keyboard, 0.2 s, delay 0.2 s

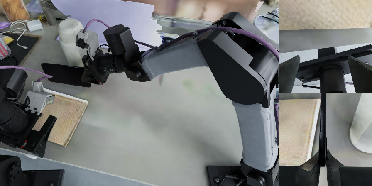R -177 479 393, -92 35 14, 20 14 97, 9. L -301 518 170, 7 100 3, 95 -6 -31, 87. Camera 556, 1 82 57, 100 -2 0

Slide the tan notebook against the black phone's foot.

R> d1 f5 w3 k1 x9
